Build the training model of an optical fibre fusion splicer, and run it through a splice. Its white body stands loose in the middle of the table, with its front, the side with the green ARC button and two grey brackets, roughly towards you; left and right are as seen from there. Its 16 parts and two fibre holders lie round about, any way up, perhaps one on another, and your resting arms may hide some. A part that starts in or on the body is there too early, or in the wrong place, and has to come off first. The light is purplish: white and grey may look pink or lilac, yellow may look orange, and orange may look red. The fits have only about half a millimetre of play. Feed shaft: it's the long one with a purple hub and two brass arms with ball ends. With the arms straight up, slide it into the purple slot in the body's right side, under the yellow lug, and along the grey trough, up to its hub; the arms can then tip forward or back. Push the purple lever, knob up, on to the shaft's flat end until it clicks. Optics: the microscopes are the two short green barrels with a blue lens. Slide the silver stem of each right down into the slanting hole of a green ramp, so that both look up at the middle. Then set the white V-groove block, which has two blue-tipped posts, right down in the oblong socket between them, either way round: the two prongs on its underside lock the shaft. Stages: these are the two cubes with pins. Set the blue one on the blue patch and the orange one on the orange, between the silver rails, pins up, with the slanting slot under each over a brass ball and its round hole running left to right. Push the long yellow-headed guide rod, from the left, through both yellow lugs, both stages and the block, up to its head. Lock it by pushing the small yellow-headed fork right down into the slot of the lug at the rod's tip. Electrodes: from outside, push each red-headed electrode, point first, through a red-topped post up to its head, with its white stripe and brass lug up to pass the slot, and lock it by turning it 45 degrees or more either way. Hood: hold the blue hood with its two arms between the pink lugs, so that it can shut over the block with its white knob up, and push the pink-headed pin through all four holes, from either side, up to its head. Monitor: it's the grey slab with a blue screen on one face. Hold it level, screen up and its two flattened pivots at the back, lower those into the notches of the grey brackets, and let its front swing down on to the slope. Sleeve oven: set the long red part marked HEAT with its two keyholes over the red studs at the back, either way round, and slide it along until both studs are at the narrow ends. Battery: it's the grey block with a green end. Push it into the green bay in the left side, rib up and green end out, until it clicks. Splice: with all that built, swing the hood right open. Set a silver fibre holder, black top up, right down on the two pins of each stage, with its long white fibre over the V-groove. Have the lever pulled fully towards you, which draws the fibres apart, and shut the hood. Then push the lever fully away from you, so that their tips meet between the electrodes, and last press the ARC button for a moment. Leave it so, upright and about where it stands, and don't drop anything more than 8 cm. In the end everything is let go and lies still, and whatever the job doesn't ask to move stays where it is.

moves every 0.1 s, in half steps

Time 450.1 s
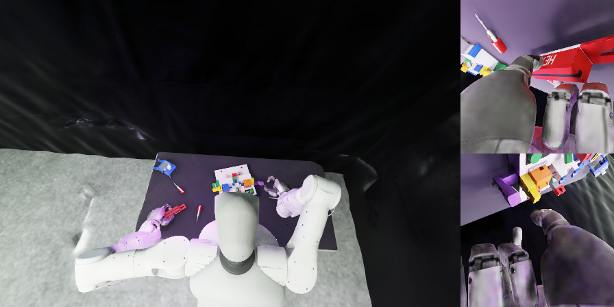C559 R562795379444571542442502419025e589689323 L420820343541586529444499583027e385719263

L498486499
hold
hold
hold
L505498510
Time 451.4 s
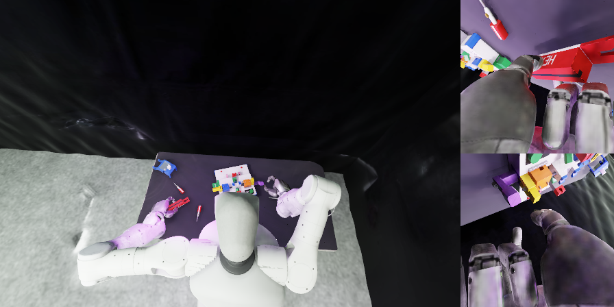C559 R562795379444571542442502419025e589689323 L426816353541587528445499584027e384721267

L513494523
L514494526500502500500
L515494524
L515494524
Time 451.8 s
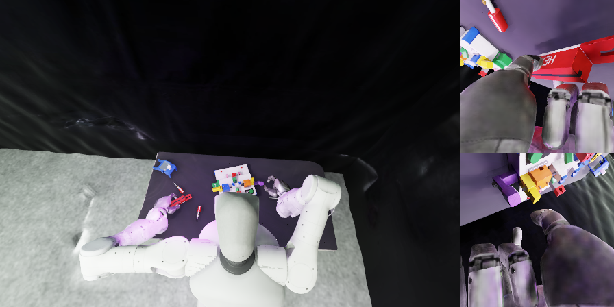C559 R562795379444571542442502419025e589689323 L428814357541587528446499584027e384722271

L513494523500502500500
L513494523
L514496522
L514496522500502500500
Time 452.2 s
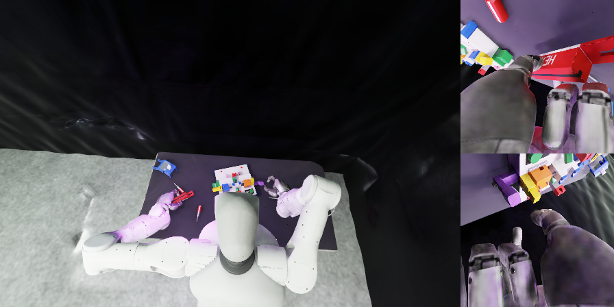C559 R562795379444571542442502419025e589689323 L432813363542587527447499585027e385723276

L515494524
L515494524
L516496522500502500500
L516496522
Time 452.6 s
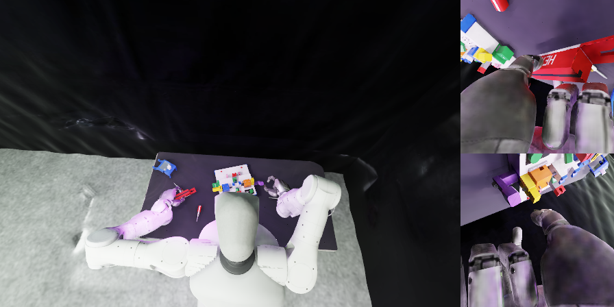C559 R562795379444571542442502419025e589689323 L435812368542587527448499585027e385724280

L515494524501502498500
L515494524
L514494520500502500500
L516496520
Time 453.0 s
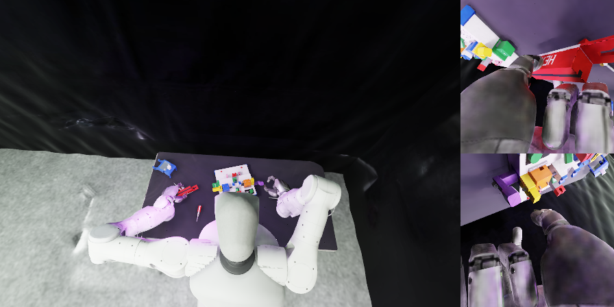C559 R562795379444571542442502419025e589689323 L438811372543586526449499586027e386724285

L518496523500502500500
L518494523
L516496522500502500500
L516496520
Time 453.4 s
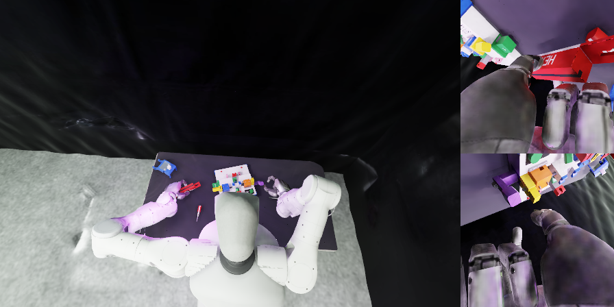C559 R562795379444571542442502419025e589689323 L441810377543586526450499587027e387725290

L518494521500502500500
L518494523
L516496520
L516496520500504500500
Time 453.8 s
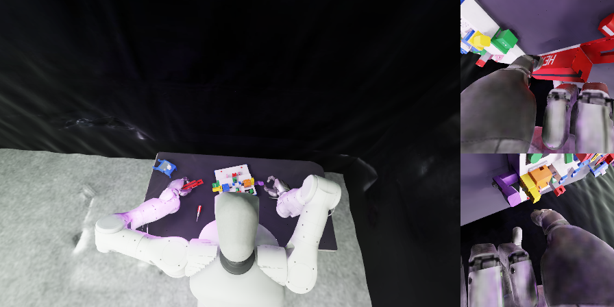C559 R562795379444571542442502419025e589689323 L445809381543587525451499587027e388725294

L518496521
L521496520
L519496519
L518496521500502500500
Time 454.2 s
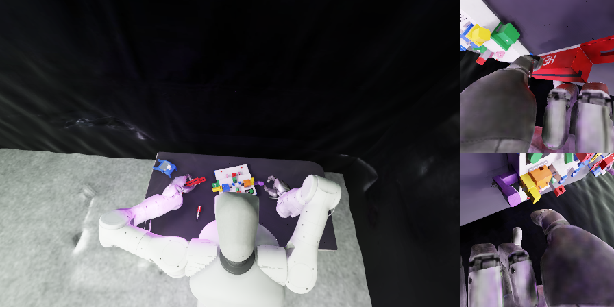C559 R562795379444571542442502419025e589689323 L448809385544587525452499588027e390726298

L520496522
L520496522500504500500
L517496518
L519496517
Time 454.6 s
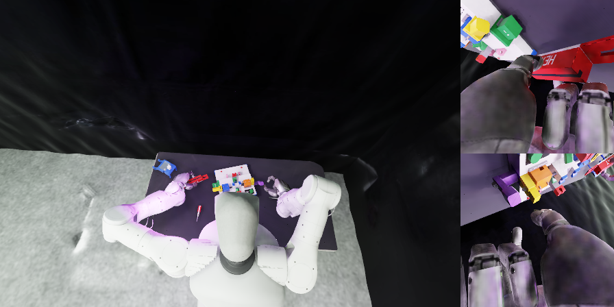C559 R562795379444571542442502419025e589689323 L452808390544587524454499589027e392726303

L521498520
L521496520500502500500
L521496518
L521496520500504500500
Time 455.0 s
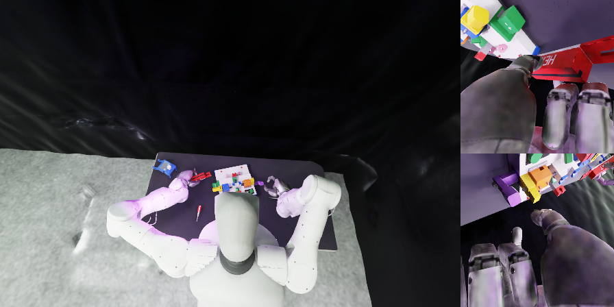C559 R562795379444571542442502419025e589689323 L456807394544587523455499589027e394726307

L521498520e516490527
L521496520e518490527
L521494520
L519498517500502500500
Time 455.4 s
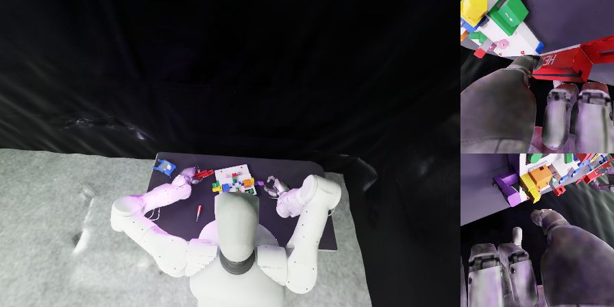C559 R562795379444571542442502419025e589689323 L461807398544587522457499590027e398725313

L522498516500504500500
L524496517
L524498517
L521498518500502500500
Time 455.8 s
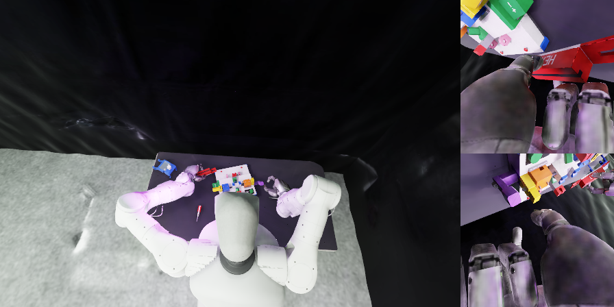C559 R562795379444571542442502419025e589689323 L465806402545587522458499591027e401726317

L521498518500504500500
L524498517e521490524
L523498514e521488524
L522496516501504498500
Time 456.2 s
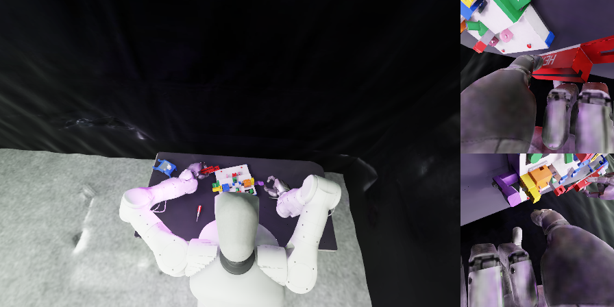C559 R562795379444571542442502419025e589689323 L470806406545587521460499592027e405725322

L524498517
L525498515
L525498515500504500500
L523500514
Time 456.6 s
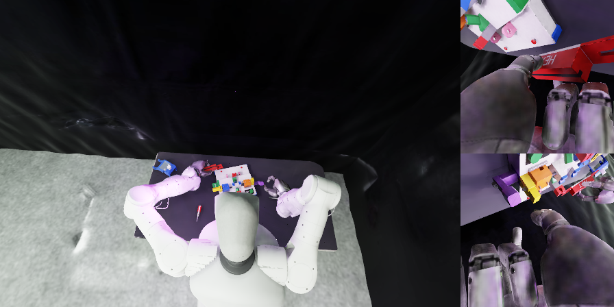C559 R562795379444571542442502419025e589689323 L475805409546586520462499592027e409725325

L525500515
L525500515500502500500e526490522
L523498514e525488521
L525496513500504500500
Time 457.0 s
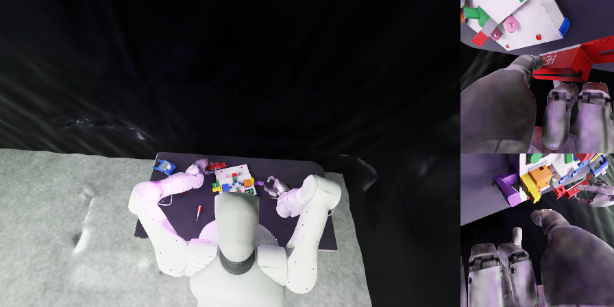C559 R562795379444571542442502419025e589689323 L480805412546586519463499593027e414724329

L526500511
L528500512500504500500
L526500511
L526500511
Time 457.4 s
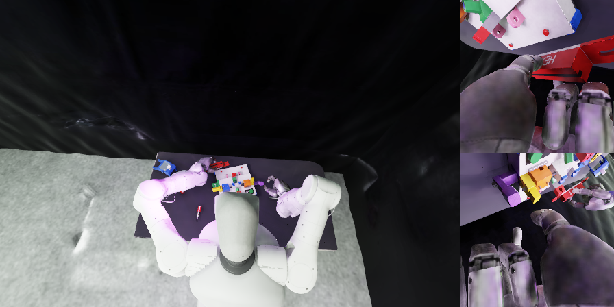C559 R562795379444571542442502419025e589689323 L485805415547586518465499594027e418725332

L528500512500504500500
L528502512e528494516
L524502510e526492515
L525500506500504500500
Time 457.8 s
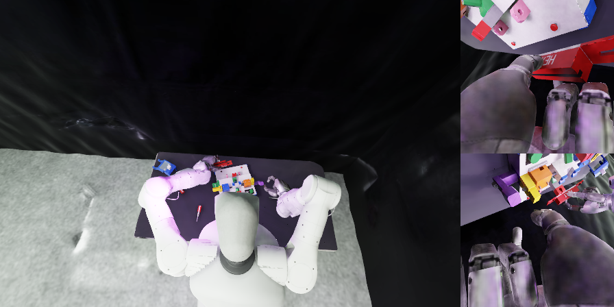C559 R562795379444571542442502419025e589689323 L490806417547587517467499594027e422724334

L528502503
L529504501
L528504503500504500500
L528502503
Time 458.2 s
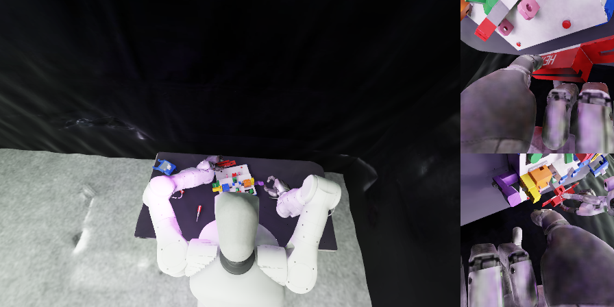C559 R562795379444571542442502419025e589689323 L495806418547587516469499595027e426725336

L529502501
L528504503500504500500
L525504502
L524506498e524494510
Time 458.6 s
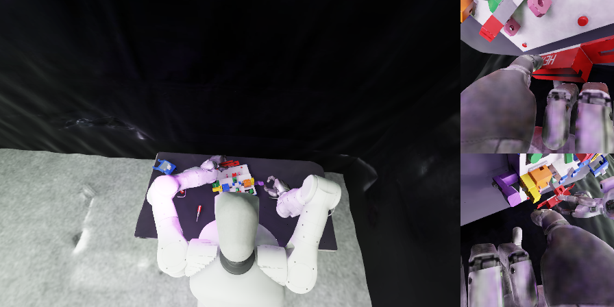C559 R562795379444571542442502419025e589689323 L501807418548587515471500596027e431726338

L524508498500502500500e525494508
L525504500
L522506499501502498500
L518506498
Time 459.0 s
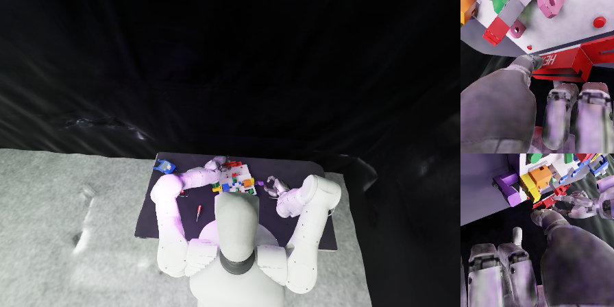C559 R562795379444571542442502419025e589689323 L506809418548586514473499596027e435727339

L518506498500502500500
L515504499
L513504498
L513504498500502500500
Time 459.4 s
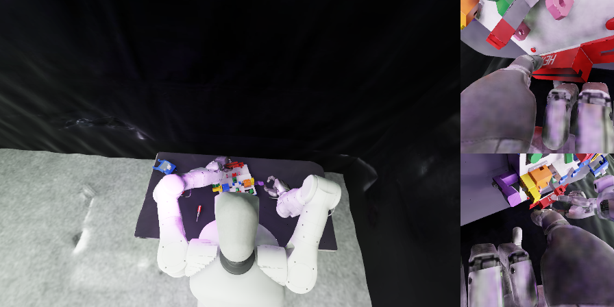C559 R562795379444571542442502419025e589689323 L509810417548587514474499596027e437727340

L513504500
L511502499e515492505
L507502498e513490505
L504502499
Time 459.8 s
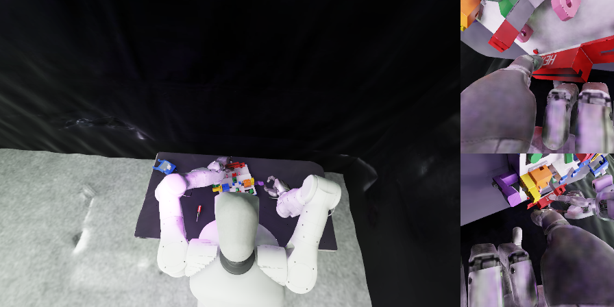C559 R562795379444571542442502419025e589689323 L511810417548587514474499597027e439727341

L502506501
L502508501
L503508499
L503508499
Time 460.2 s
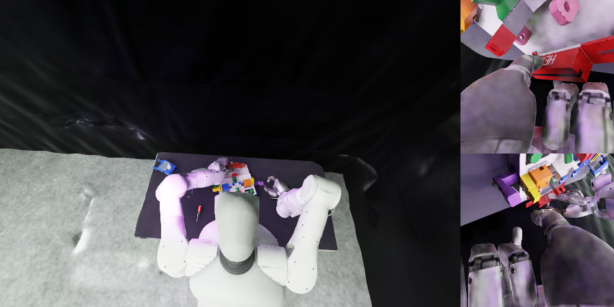C559 R562795379444571542442502419025e589689323 L511812417548587514474499597027e440728341

L502506501
L502506501
L502508501
L503508499
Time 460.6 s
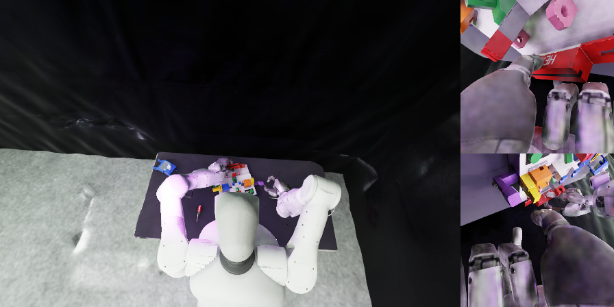C559 R562795379444571542442502419025e589689323 L511814417548587514474499597027e441729341

L503508499
L502504501
hold
hold
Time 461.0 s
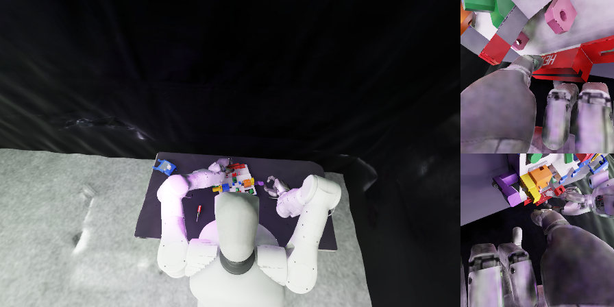C559 R562795379444571542442502419025e589689323 L511814417548586514474499597027e441730341

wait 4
L503500499502502501500
L504498495
L503498497
hold
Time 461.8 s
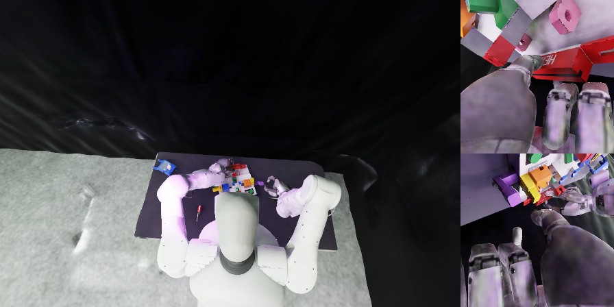C559 R562795379444571542442502419025e589689323 L512814416548586514475499597027e441729341

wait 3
L498504499
L498508499500502500500
L501508498
L503508499
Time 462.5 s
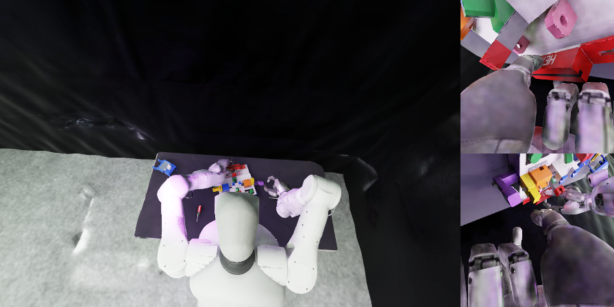C559 R562795379444571542442502419025e589689323 L512815417548586513476499597027e441730341

L502508501
L500504500
L500504500
L500506500
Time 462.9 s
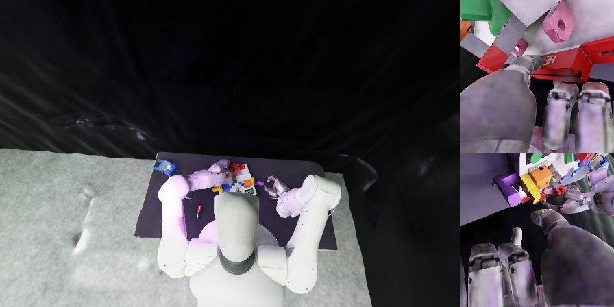C559 R562795379444571542442502419025e589689323 L512817417548586513476499597027e442731341

L500504500
L500504500
L500508500
L500504500
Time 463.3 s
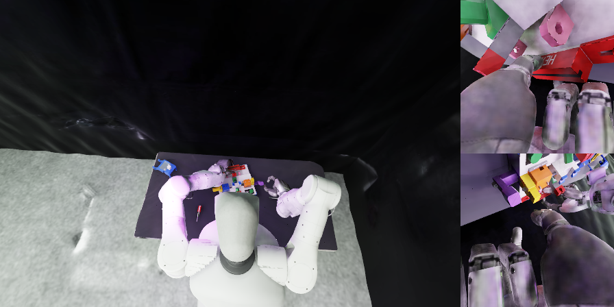C559 R562795379444571542442502419025e589689323 L512818417549586514476498597027e442732341

L501502498
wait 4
L500500500
L496500499
L494500498
L492500499
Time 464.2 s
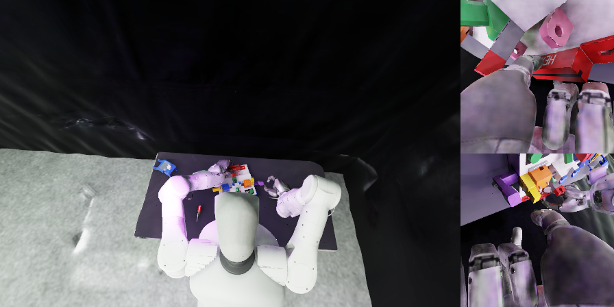C559 R562795379444571542442502419026e589689323 L512818416549586513476498597027e442732340

L492500499
L492500499
L492500499
L492500497
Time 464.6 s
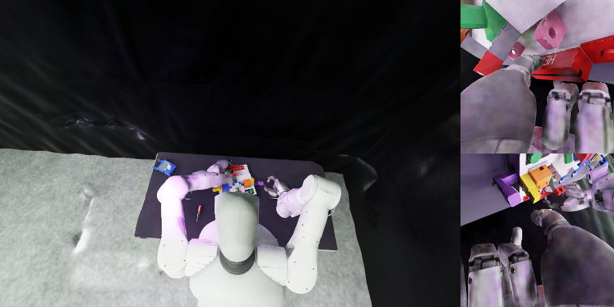C559 R562795379444571542442502419026e589689323 L510818416549586514476498597027e441731340

L494500498
L494500500
L492500499
L492500497
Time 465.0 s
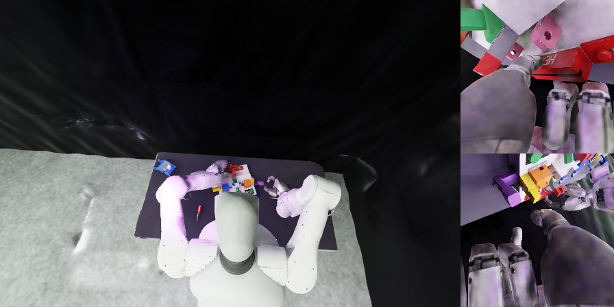C559 R562795379444571542442502419026e589689323 L509818416549586514476498597027e440731340

L494500498
hold
hold
hold
hold
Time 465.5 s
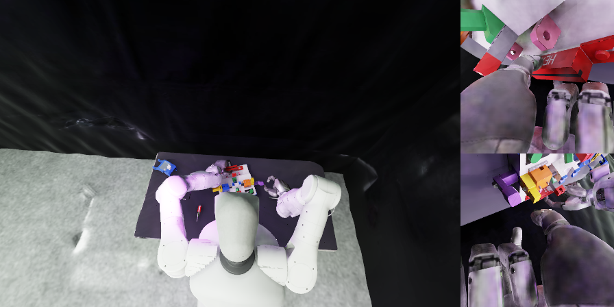C559 R562795379444571542442502419026e589689323 L508818416549586514476498597027e439731340

L498500499500500500516
L498500499500500500516
L499500502500500500507
hold
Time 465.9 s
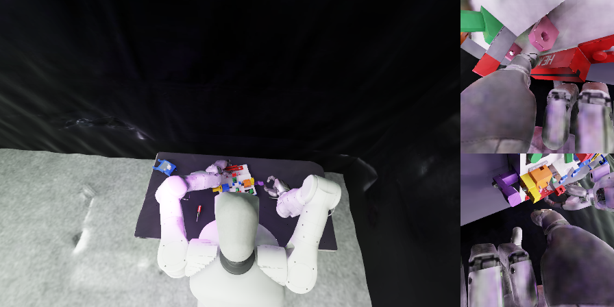C559 R562795379444571542442502419026e589689323 L508818416548586514476498597036e439731340

hold
hold
L494490498
L489480496
L490484499
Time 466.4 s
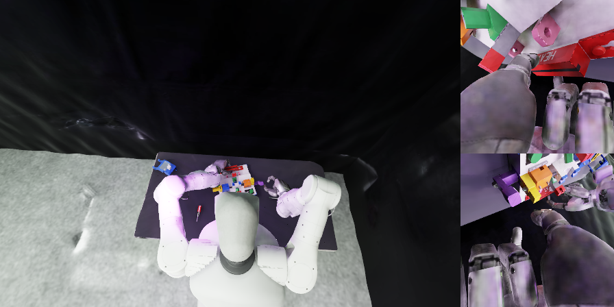C559 R562795379444571542442502419026e589689323 L507816415549586513476498597036e437729340

L490484499
L486480497
L484476499
L485478499
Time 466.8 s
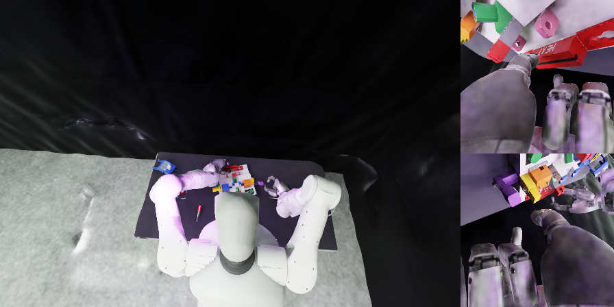C559 R562795379444571542442502419026e589689323 L505811414549586513476499597036e434726339

L491488501
L497496501
hold
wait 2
L489498496501504503495
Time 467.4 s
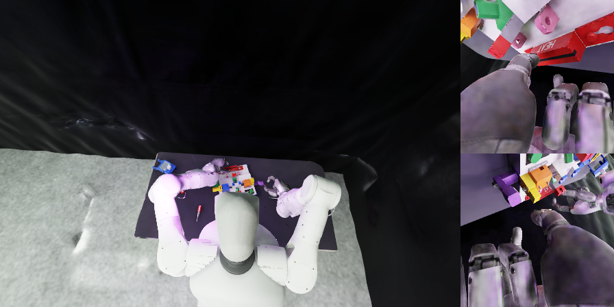C559 R562795379444571542442502419026e589689323 L504810414548587513477498597036e433725339

L478498490502508505495
L473496491502508505500
L474496489501508504500
L474496489501510504500
